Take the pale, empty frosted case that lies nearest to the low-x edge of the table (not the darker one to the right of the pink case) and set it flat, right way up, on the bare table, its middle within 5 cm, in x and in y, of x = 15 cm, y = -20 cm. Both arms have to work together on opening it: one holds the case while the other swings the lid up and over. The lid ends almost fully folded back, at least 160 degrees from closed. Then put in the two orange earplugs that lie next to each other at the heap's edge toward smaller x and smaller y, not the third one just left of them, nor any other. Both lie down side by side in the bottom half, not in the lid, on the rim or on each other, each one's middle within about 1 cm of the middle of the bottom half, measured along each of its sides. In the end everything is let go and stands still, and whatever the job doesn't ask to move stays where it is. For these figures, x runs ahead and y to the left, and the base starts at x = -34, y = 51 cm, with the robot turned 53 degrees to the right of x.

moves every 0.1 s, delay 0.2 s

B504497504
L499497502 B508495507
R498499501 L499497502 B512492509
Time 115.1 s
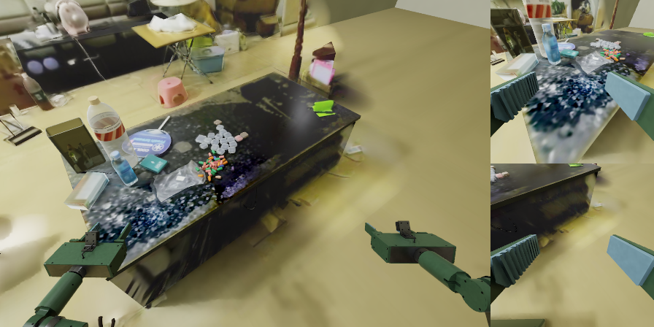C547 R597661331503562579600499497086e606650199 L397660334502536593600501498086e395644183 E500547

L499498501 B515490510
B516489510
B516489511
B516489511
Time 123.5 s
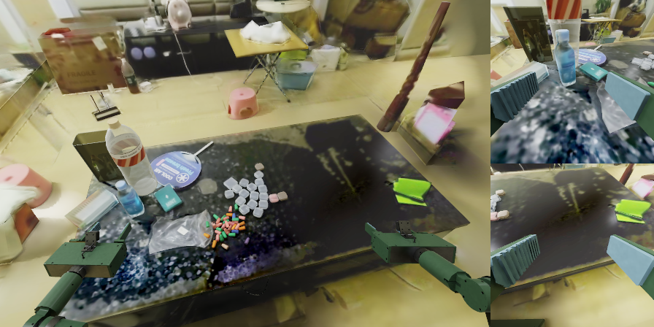C547 R607656338501562579600499499086e619645206 L407654337500536593600501500086e408639186 E500547

B515489511
B515489511
B515489511
B515489511
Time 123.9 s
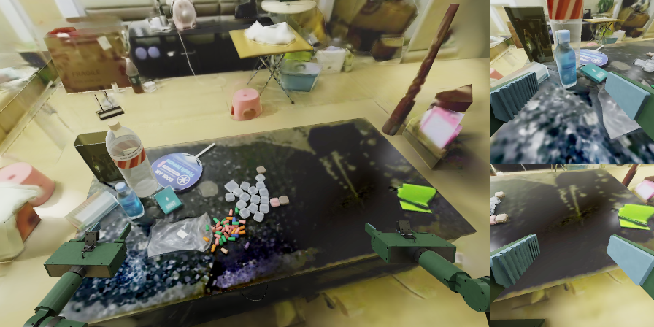C546 R599660340502562579600499499086e610649208 L399658340501536593600501499086e399643189 E500547

B515489511
B516489511
B516489511
B516489511
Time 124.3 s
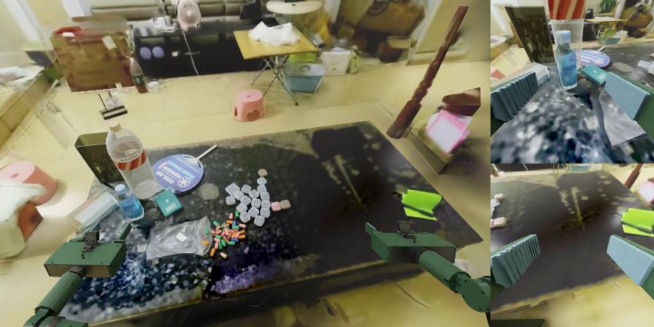C547 R601660335502562579600499498086e613649203 L401659336501536593600501499086e401643184 E500547

B511491508
B507494505
hold
hold
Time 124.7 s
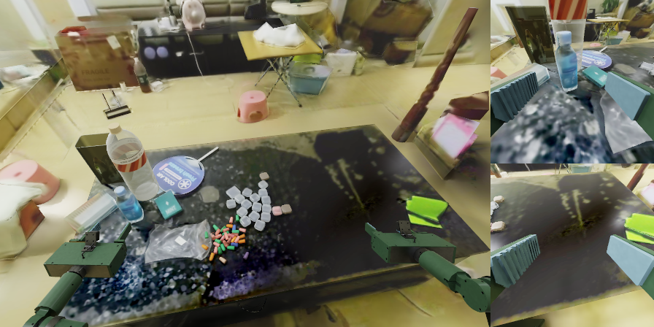C546 R604658337502562579600499498086e615648204 L403657337501536593600501499086e403642186 E500547

hold
hold
R492501501498501501500 L508500499500502500466
R485502502495502501500 L515501497500505500466
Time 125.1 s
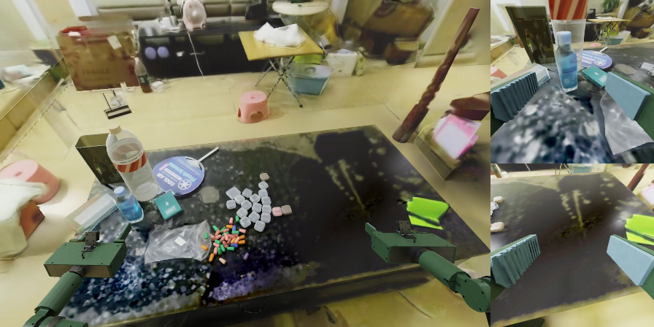C546 R603658336502562579600499498086e613648205 L403657337501536593600501499086e403642186 E500547

R469503505491504502500 L528502494499510500482
R456504508488506503500 L539503492499514501500
R448503510487506504500 L545504490499516501500
R446502510487506504500 L548504489499517501500
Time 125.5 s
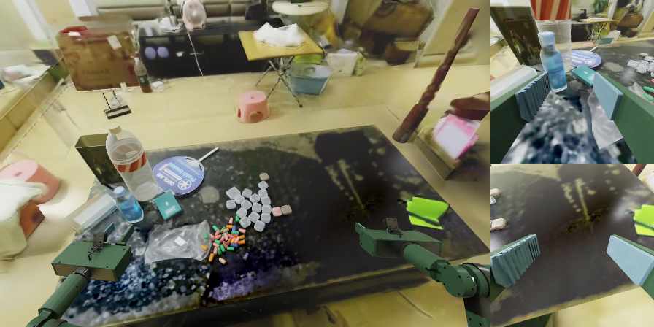C546 R594660337504570571600501493086e603652215 L412657336511536593599501488055e397641185 E500547

R445502510486506504500 L549504489499517501500
R445502509486507504500 L549504489499517501500
R444502510486507504500 L548503490499517500500
R445503509485506504500 L548503490499517500500
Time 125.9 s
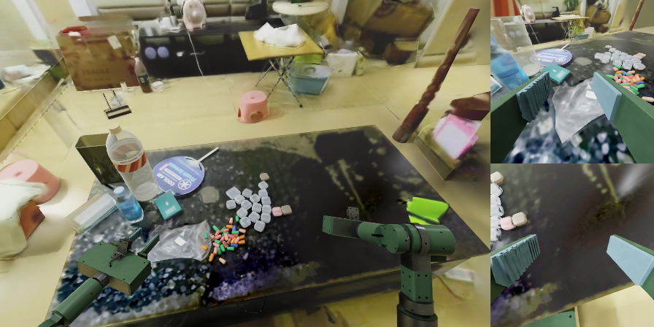C546 R572663340506584554598504483086e578653238 L433659331533537587593501463054e383640189 E500547

R446503509485506504500 L548503490500517501500
R445502509486506503500e471480541 L548503490500517501500
R444502509486506503500e477479541 L549502490499517501500e475506546
R447502509486506503500 L548502490499517501500e478506550
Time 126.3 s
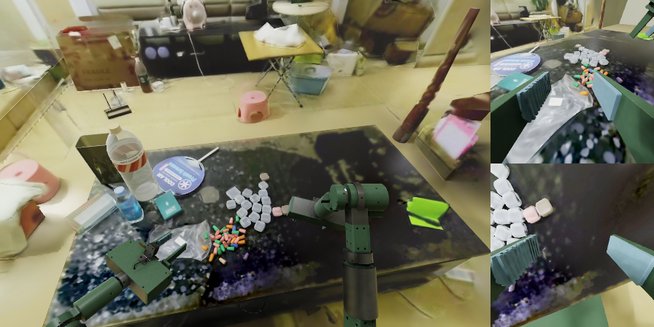C546 R548665344506595532596504471086e558646256 L455660326555538575580501441054e372642201 E500547

R448503509486506504500 L547503491500517501500
R448503508486506504500e480472536 L548503490500517501500
R459510506489505503500e494481530 L547502490499517501500
R471516506493502501500 L548501491499517500500
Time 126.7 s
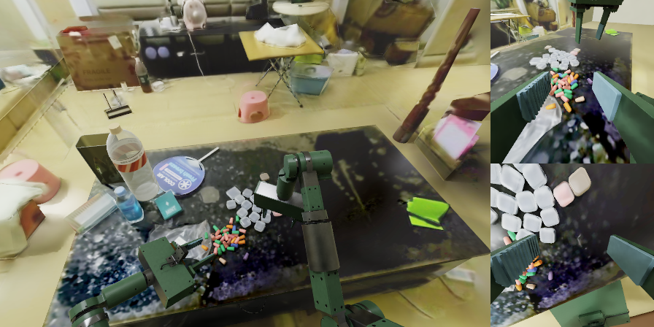C546 R525668347502599510592502461086e547635271 L477662321571540557562501422054e365644222 E500547

R485524503496501500500 L546501492500516500500
R495529500e513507502 L542501492500515501500
R499523500e518509504 L530500495500511500500e517505526
R501515500 L519500498501507500500e518507508
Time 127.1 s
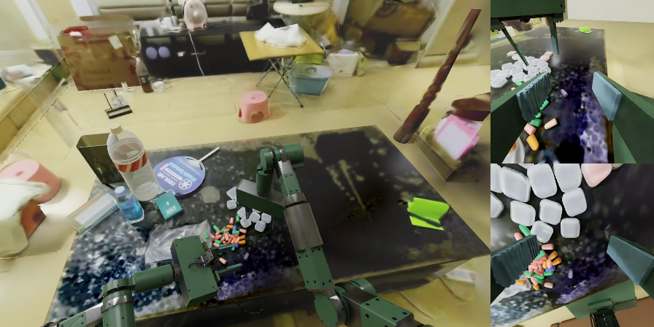C546 R514675349501600501590500457086e545630278 L497663316583542537541500409053e365646244 E500547

R501507501 L510500498
L502500500
hold
hold
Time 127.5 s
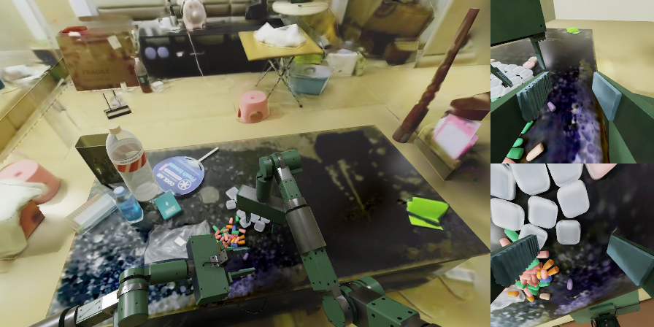C546 R515681349501600501590499457086e549633279 L504663314586542529532500405053e370647250 E500547

hold
R500502500500500501461
R499503500500500501461
R499505500500500500478
R499507501500500500495e512503507
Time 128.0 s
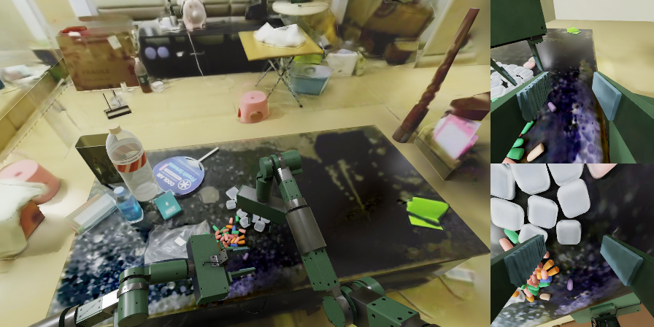C546 R514681349500600501590500457060e550633279 L504663314586542529532500405053e370647250 E500547

R499506500e515503509
R501504501
R500502501
hold
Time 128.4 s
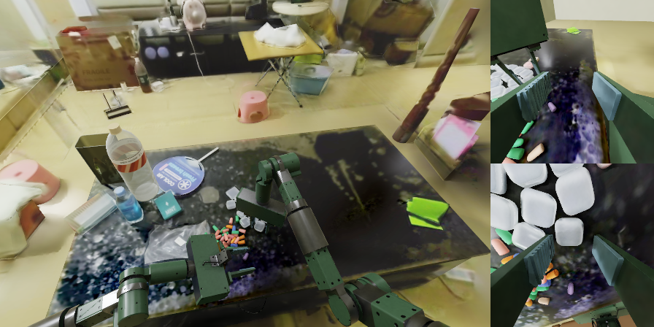C546 R514684349500600500590500457048e553634280 L504663314586542529532500405053e370647250 E500547

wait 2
R500501501
R500503502
R500503501
R500503501e509501507
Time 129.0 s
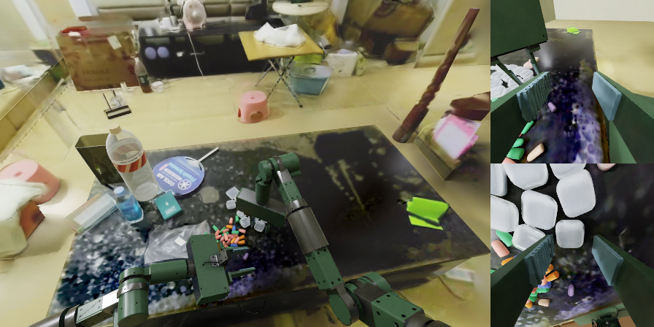C546 R514685349500600500590500457048e554634281 L504663314586542529532500405053e370647250 E500547

R499504501e511501508
R500505500
R500503500
hold
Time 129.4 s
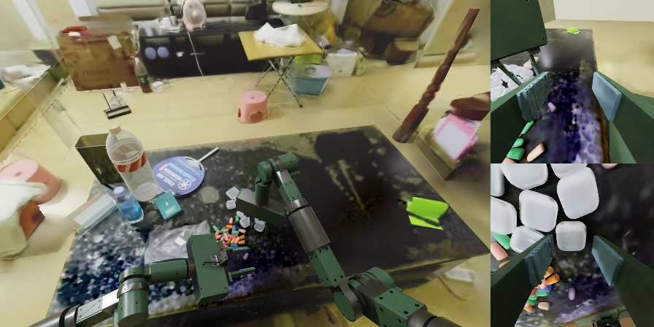C546 R514686350500600500590500457048e556634282 L504663314586542529532500405053e370647250 E500547

hold
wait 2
R501500500500500500480
R500500500500500500480
R500501500500500500494
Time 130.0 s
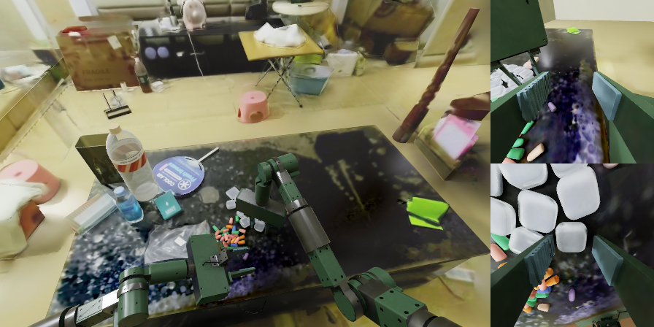C546 R514687350500600500590500457041e556634282 L504663314586542529532500405053e370647250 E500547

R500500500500500500494
R500500500500500500494
R500500500500500500504
hold
R500495500
R500491499
R502487495498504501500 Le509505489
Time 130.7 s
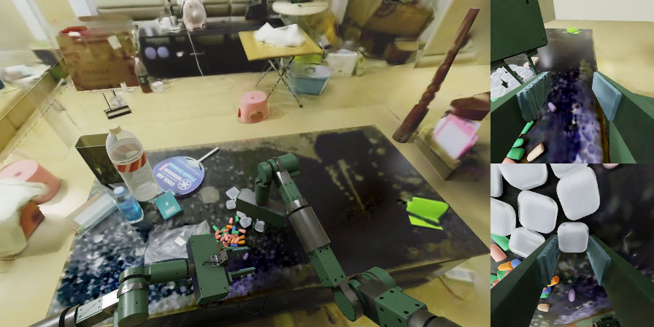C546 R514686350500600500590500457034e556634282 L504663314586542529532500405053e370647250 E500547

R504485491497507503500 Le511507485
R505488487496511505500e510506498
R507492482495514506500e513509495
R509494482495514506500
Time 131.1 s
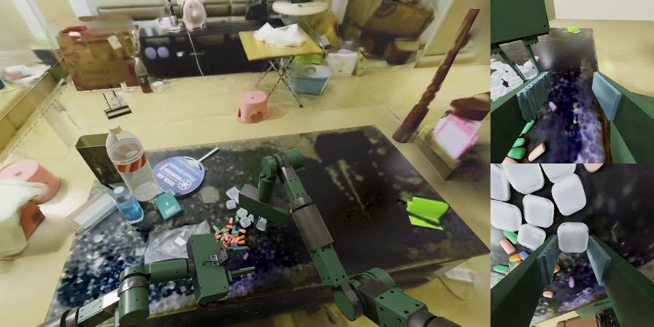C546 R515680347496600498586502450034e557635282 L504664315586542530533500405053e372648248 E500547

R508495481494515506500 Le513506485
R508494481494515506500 Le514507484
R508494481494515506500
R507494481494515507500e508510486 L505503501
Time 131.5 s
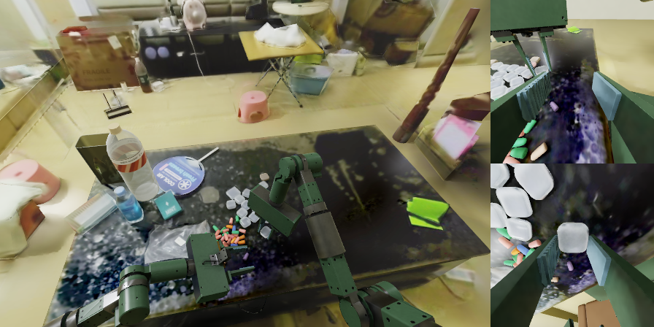C546 R518677339486599491573504431034e560639277 L504664315586542530533501405053e374649246 E500547

R507495480494515507500e510511485 L508507504
R509495480494514506500 L514510507e524508494
R509494481494515506500 L519513510e531509495
R507495482494514506500 L521511509
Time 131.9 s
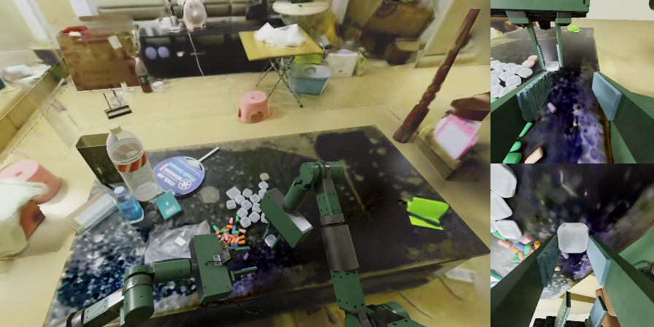C546 R521674331474596487554504416034e562643270 L506666316586542530533500405053e378651245 E500547

R506495482495513506500 L519509507
R504496487497510504500e509507488 L514506505
R503498491498506503500e513506494 L509504503
R503500496 L504501502e514504491
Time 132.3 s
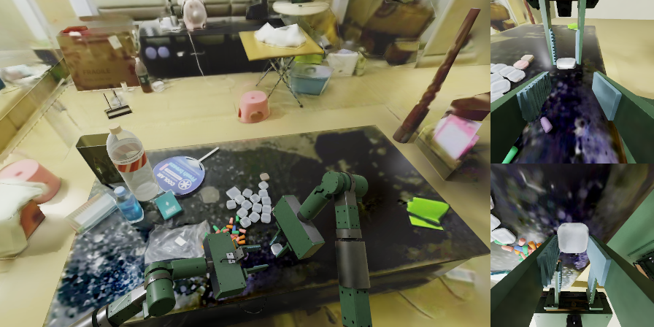C546 R524672323463592486535500406034e561645262 L514671319586542530533500406053e387653246 E500547

Le511503490
hold
hold
hold
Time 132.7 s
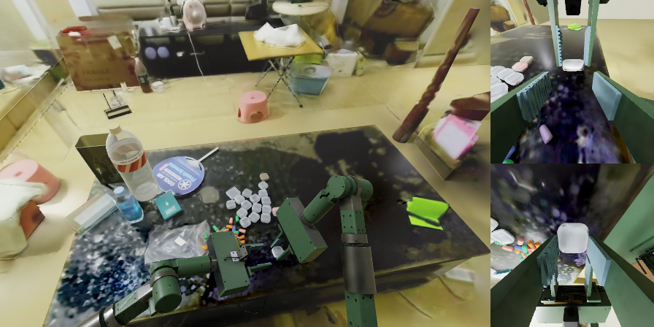C546 R524672322461591487532500405034e564647261 L516671320586542530533501406053e390654245 E500547

hold
hold
hold
hold
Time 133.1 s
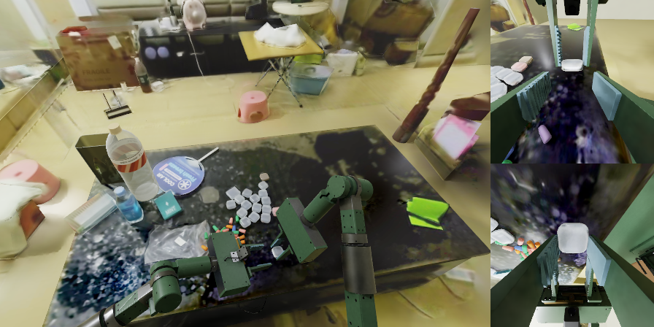C546 R524672322461591487532500405034e564647261 L516671320586542530533500405053e391654244 E500547

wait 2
L504502501
L507503502
L512505503
L516506505
